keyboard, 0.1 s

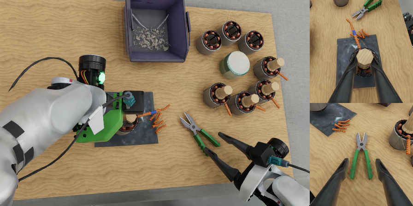R 350 659 82, -62 47 63, 71 0 70, 40. L 161 621 116, 79 61 -1, -1 0 -100, 19. Camera 712, 31 93 21, 95 -32 0

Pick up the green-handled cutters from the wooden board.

L> d2 f1 x12
